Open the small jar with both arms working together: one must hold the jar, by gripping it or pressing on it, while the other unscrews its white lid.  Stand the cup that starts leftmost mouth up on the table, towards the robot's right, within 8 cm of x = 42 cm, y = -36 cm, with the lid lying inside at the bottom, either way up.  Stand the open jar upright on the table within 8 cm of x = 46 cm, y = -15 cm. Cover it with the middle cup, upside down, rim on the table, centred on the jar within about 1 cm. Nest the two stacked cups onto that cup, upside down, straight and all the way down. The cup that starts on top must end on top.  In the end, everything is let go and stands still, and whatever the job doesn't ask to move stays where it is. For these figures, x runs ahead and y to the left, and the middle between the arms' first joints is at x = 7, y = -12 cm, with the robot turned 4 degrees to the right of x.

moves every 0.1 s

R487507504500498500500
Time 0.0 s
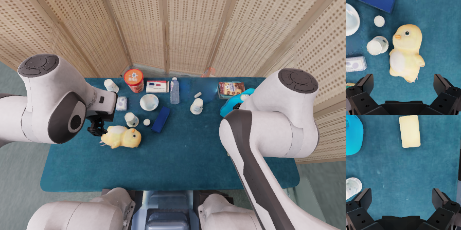C568 R565643291503600500495500400085e556558173 L440641301499600502494502400085e432559181

R475515508500496500500
R463522511500494500500
R455527513500494501500
R453531513500494501500
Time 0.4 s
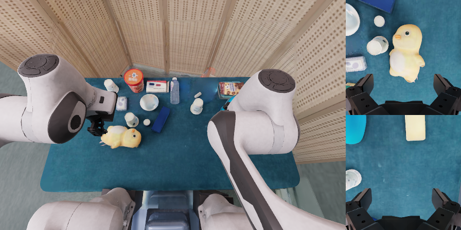C568 R556647294503600501502501400085e556556177 L440641301499600502494502400085e432559181

R454531512500494501500
R455531512499494501500
R455531512499495501500
R455530512500495501500
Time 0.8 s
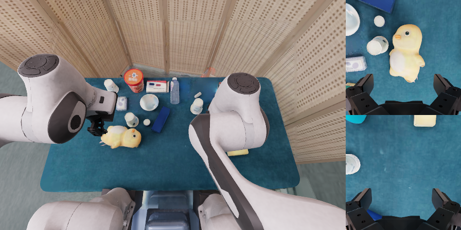C568 R544655298503600501509500400085e557553185 L440641301499600502494502400085e432559181

R454530513500495502475
R453529513500495502475
R454528514499495502478
R453528514499495501487
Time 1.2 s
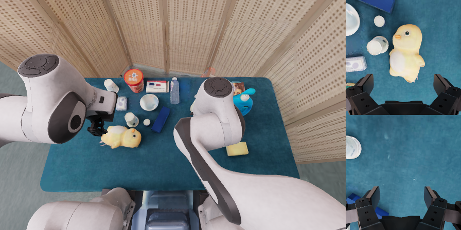C568 R534662301503600501515501401063e556551193 L440641301499600502494502400085e432559181

R453528515499495501500
R452528515499495502500
R452529515499494502500
R452529515499494502500
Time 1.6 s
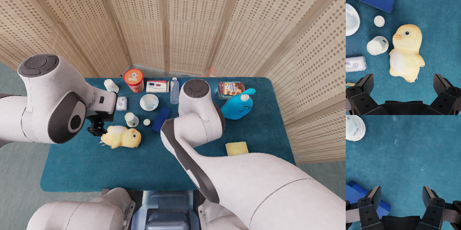C568 R521669304502600501522501402059e554550204 L440641301499600502494502400085e432559181

R453529515499495501500
R453529515499495501500
R453529516499494500500
R454530516499494500500
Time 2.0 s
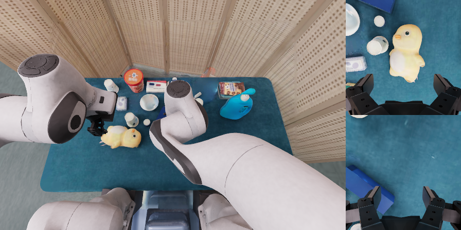C568 R507677308501600500529500404059e550551218 L440641301499600502494502400085e432559181

R454530517500494500500
R454531517500494500500
R454531516500494501500
R453531516500494501500
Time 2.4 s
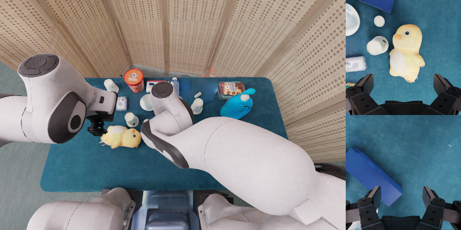C568 R495685312501600500535500406059e547554231 L440641301499600502494502400085e432559181

R453530516499494501500
R453530516499494501500
R452529518500496500500
R452528519500497500500
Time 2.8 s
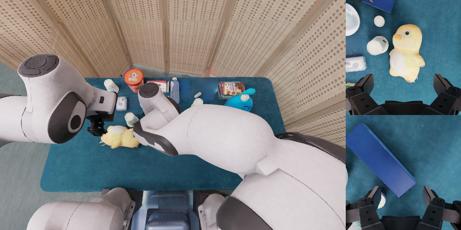C568 R483692316500600500541500409059e543559243 L440641301499600502494502400085e432559181

R455525519
R464521516
R473521515
R480520513
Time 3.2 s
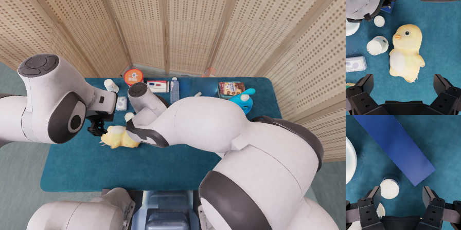C568 R473697319499600499542500409059e539564250 L440641301499600502494502400085e432559181

R485519511
R487518509
R489516508
R490514507
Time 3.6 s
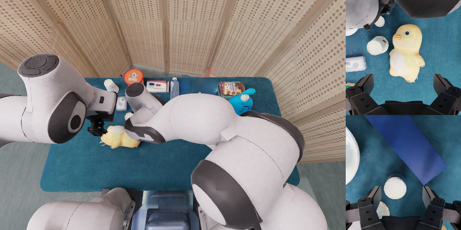C568 R469701321499600499542499409059e536568255 L440641301499600502494502400085e432559181

R490512506
R491511506
R491511506
R493510506
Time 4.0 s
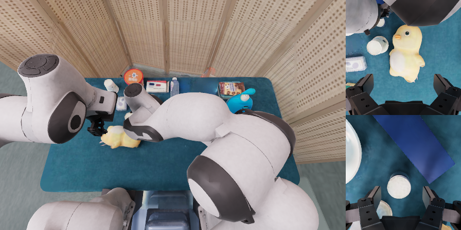C568 R467703322500600499542499409059e535570257 L440641301499600502494502400085e432559181

R495508505
R496507504
R498505503
R498504502
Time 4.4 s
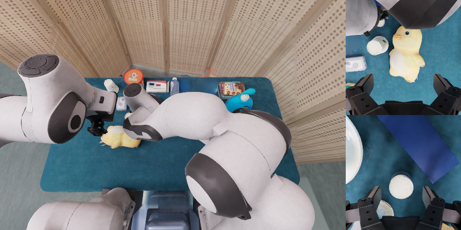C568 R467704323499600499542499409059e534571258 L440641301499600502494502400085e432559181

R498504502
R498504502
R498503502
R499503501
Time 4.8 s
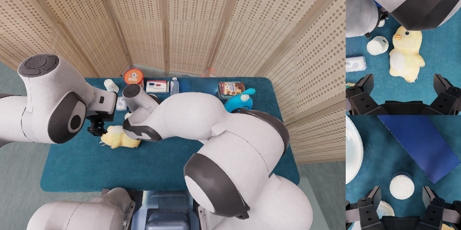C568 R466705323500600499542499409059e534572258 L440641301499600502494502400085e432559181

R499502501
hold
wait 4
R501505499
R501510498
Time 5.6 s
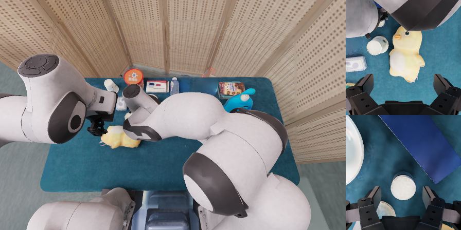C568 R466706323500600500542500409059e533572258 L440641301499600502494502400085e432559181

R501512498
R501512498
R501508498
R501504499
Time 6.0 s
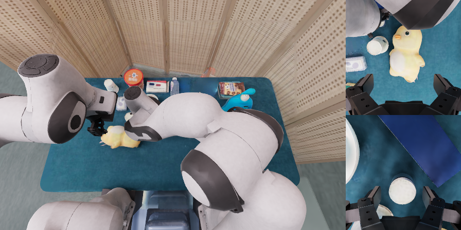C568 R466709323500600500542500409059e533573260 L440641301499600502494502400085e432559181

hold
hold
R501500499500499500460
R501500499500499500460
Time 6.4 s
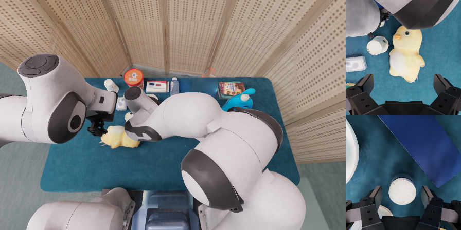C568 R466709323500600500542500409052e533574260 L440641301499600502494502400085e432559181

R501500499500499500460
R501500499500499500460
R501500499500499500462
R501500499500500500463
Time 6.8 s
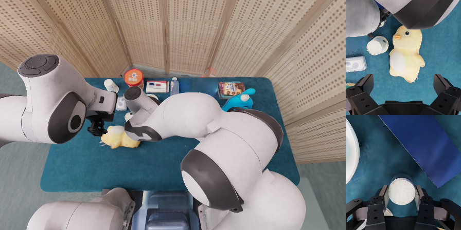C568 R466709323500600500542500409037e533573260 L440641301499600502494502400085e432559181

R501485502500500501463
R502471504500500501463
R502456507
R503459505
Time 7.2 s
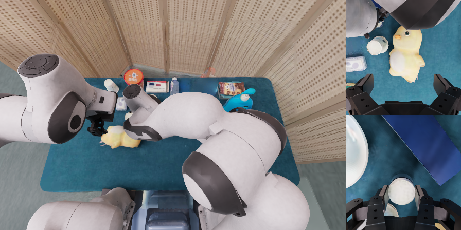C568 R466704326500600502542502409037e534572258 L440641301499600502494502400085e432559181

R512457494497500503490 L509509499500498495500
R520458484495501506490 L518518497501497491500
R528458477494501508490 L526527496501495487500
R528465477494500506490 L523526496501496489500
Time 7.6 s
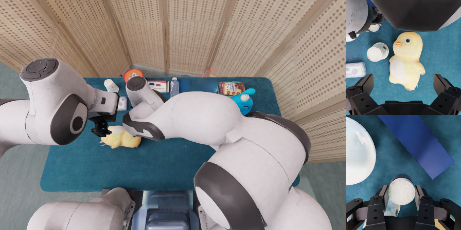C568 R469694325494600500540503408037e538566253 L444644300505600503496503400085e431559181

R533470472495500507490 L525529495501495488500
R536475467495501508490 L528530496502494486500
R541478462495501509490 L531533496502493484500
R534482469497500507490 L525527495501495487500
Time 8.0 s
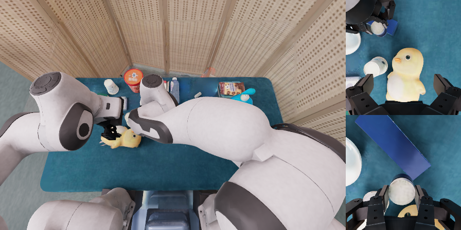C568 R476689320487599495538501408037e544560246 L450651300516599504501504400085e429559181

R537486469499500507490 L525528495501495487500
R537491468499501508490 L527528496501495487500
R541494465498501509490 L530531496502494485500
R535495471499501507490 L524527496501496488500
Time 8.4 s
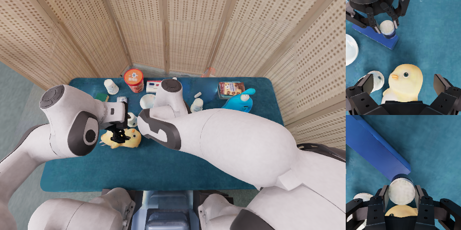C568 R487687312478597492536501407037e547556236 L458659298529595507508504400085e426558183

R535501472500501507490 L524529495501496487485
R533506472500501508490 L525529496502496486485
R535512469499501509490 L529532496502495485488
R529510475499500507490 L522528495501497489500
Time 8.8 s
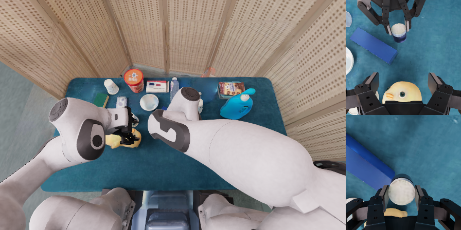C568 R496690305471595491534501406037e549554231 L466666297542590510513504401070e422557187

R528515477500500505490 L522529495501497489500
R526520480501500503490 L523529496501496488500
R526526478 L527532496502495486500e487489543
R521521482 L520528495501497490500e493491538
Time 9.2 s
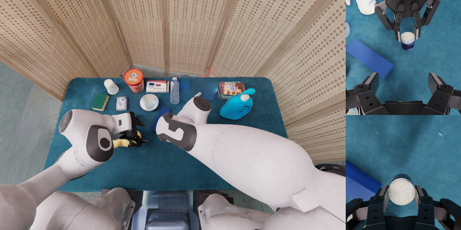C568 R504697299468594491533502406037e550553230 L473672296553584513519503402070e417555195

R513513488 L521533495501497490500
R505505495 L523535496501496488500
L524535497502495488500
L525540496501496492500
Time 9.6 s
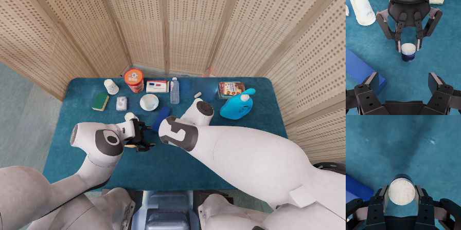C568 R507699297469595491533502406037e550553231 L482680293565574516524501403070e416553208

L526541500501497495500
L526540503501498497500
L528542507
L530543510
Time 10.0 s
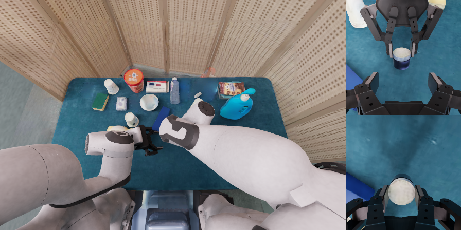C568 R507699297467594491534503406037e550553231 L489688292569570519527499404070e424551222

R498500499 L529543511
R498500499 L522536510
L519533509500501503500
L517528508
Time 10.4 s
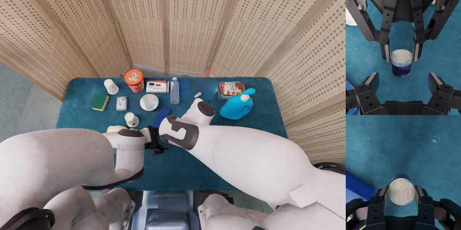C568 R506699297467594491534503406037e550553231 L497697294569570519527499404070e441552234

L517524507
L515522506
L513519504
L511517504
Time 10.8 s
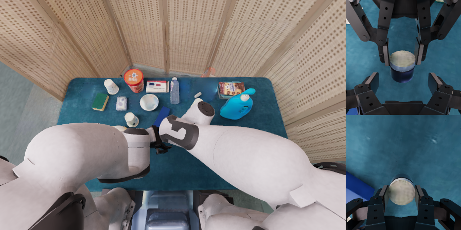C568 R506699297467594491534503406037e550553231 L500702295568571519527499404070e449554238

L510515503
L510514503
L510514502
L510513502
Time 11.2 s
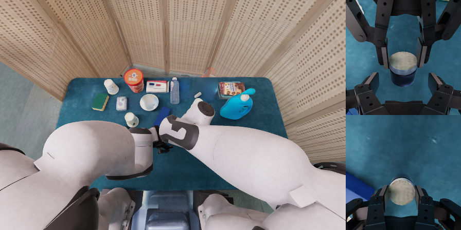C568 R506699297467594491534503406037e550553231 L503704296568571519527499404070e453555240

L507511501
L505509501
L504507500
L503506500
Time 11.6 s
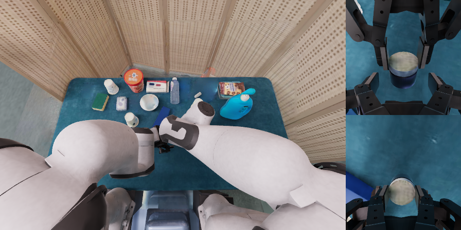C568 R506699297467594491534503406037e550553231 L503705296568571518527499404070e455556241

L503505499
L503505499
L503505499
L502504500
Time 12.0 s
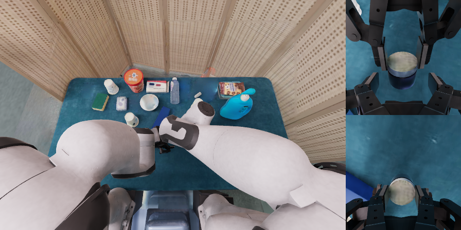C568 R506699297467594491534503406037e550553231 L504706296568571519527500404070e456557241

L501502500
hold
hold
hold
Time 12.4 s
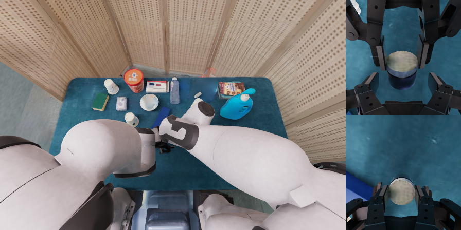C568 R506699297467594491534503406037e550553231 L504707296568571519526500404070e457557242

hold
L500499500500500500460
L500499500500500500460
L500499500500500500460
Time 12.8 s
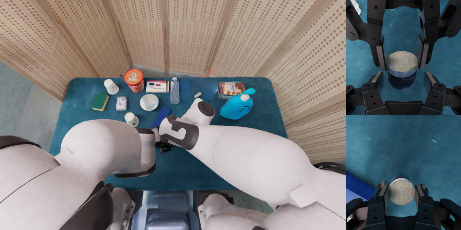C568 R506699297467594491534503406037e550553231 L504707296568571519526500404053e457557242

L500499500500500500460
L500499500500500500460
L500499499500500499462
R500499501507479503490 L500499499500500499463
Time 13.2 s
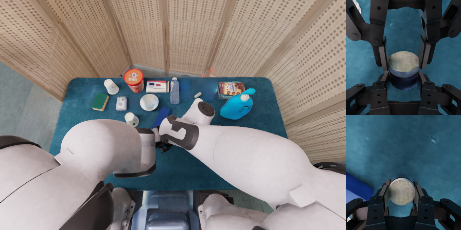C568 R506699297467594491535503406037e550553231 L504707296568571519527500404037e457557242

R500498501515458505490 L500499499500500499463
R500498501521441506490
R500498501524432507490
R500498501525429508490
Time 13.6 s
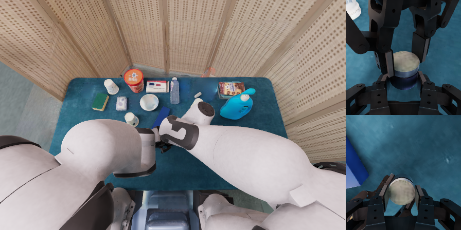C568 R506699297467594491571518432037e550553231 L504707296568571519527500404037e457557242

R500497501525428508490
R500497501525428508490
R500497501525428508490
R500497501525428508490
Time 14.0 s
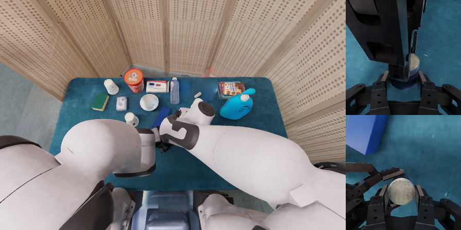C568 R507699297467594491594534511037e550553231 L504707296568571519527500404037e457557242

R500496501526427508490
R501493501518448505490
R502490501511469503490
R503487502506484502490
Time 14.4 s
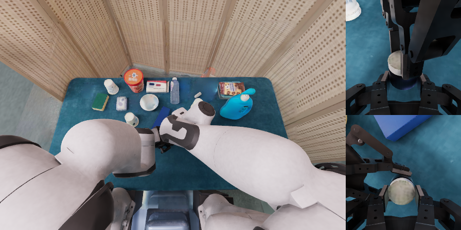C568 R507699297467594490575532557037e550553230 L504707296568571519527500404037e457557242

R504485502504491501490 L501498500
R505484502503494501490
R505482502502495500490
R504483502502496500490
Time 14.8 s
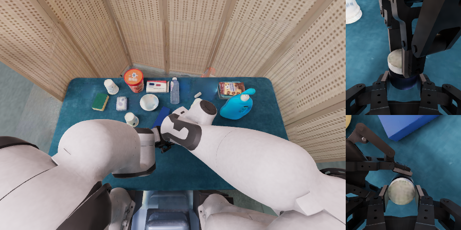C568 R507697297466594490573532560037e550553228 L504706296569570519527500404037e456557242

R504485502502496500490 L499502499
R503489501502497500490 L499502499
R504492499501497500490
R504495497
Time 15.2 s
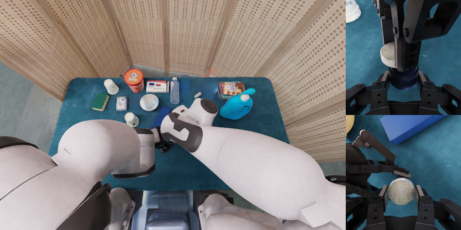C568 R507695298466594491572532561037e550552226 L504706296569570519527500404037e456557242

R504496497
R505496498
R505497498
R504498498
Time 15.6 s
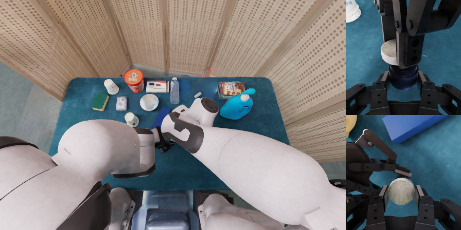C568 R508694298466594491571532563037e550552225 L504706296569570519527500404037e456557242

R503500498
R502501498
R501501499
hold
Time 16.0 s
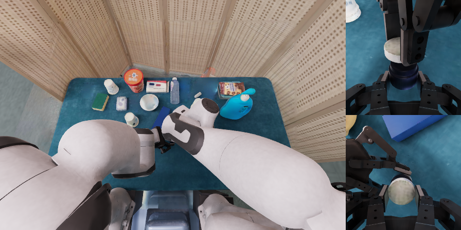C568 R508694297467594491571532563037e550552224 L504706296569570519527500404037e456557242

hold
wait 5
R504486502499502500490 L501512502
R509472503497504500490 L502523503
R509470503497504500490 L503524503
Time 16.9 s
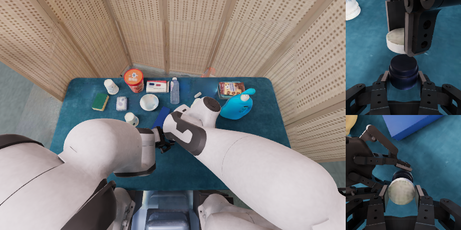C568 R510691297466594489571533562037e550551222 L504709296568571518526500403037e458558243

R508468505493510501490 L504522503
R505470503489515502490 L504518503
R503472503485518502490 L504510503
R503474504483520503490 L503505503
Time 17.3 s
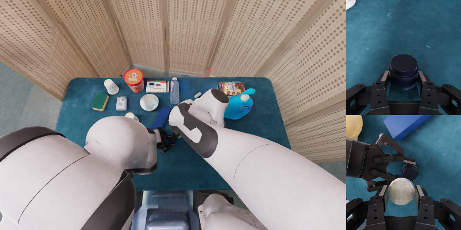C568 R512682297463591484577540550037e551551216 L504714296567572517525500403037e463561246

R502474506483521503490 L503501503501499498523
R501475506482521503490 L503499502502499498523
R500474506482521503490 L503499502501499498523
R499474506482521503490 L503499502501499498517
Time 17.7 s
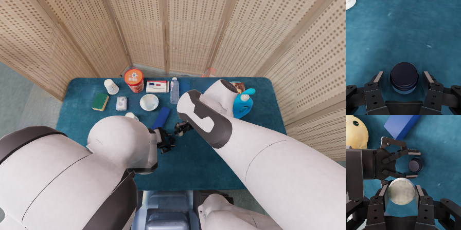C568 R513675298456587477583549526037e552550216 L504714297567572518525500403057e464561246

R499477506484519502490 L497485499501499498507
R498479506486517502490 L490472497
R497481506487515502490 L484459495
R496486505490512502490 L482459495
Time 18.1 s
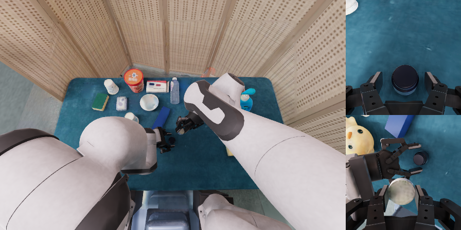C568 R514669299451583473585553507037e553550216 L504711297567572518525502403060e460559244

R495485505491512503490 L477454501
R494485505490513503490 L473453507499498498500
R494482506489515504490 L469453513498498498500
R494485506491512503490 L475463509498498498500
